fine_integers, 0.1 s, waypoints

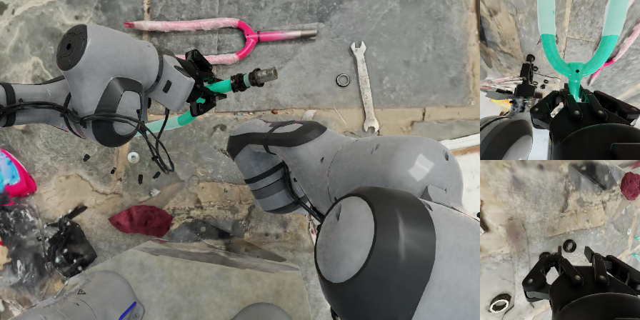R 353 -96 31, -10 44 -89, 3 90 44, 61. L 508 2 220, 12 -47 -87, 97 26 0, 26. Camera 325 -149 993, 5 10 -99, 17 -98 -9
35310,-9625,3125,-142,-29579,-6815,6077,50750,172,22040,16518,21454,-4297,2649

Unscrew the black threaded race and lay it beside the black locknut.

35857,-11930,9128,139,-29482,-6975,5968,51125,-1238,18745,16602,21435,-4324,0
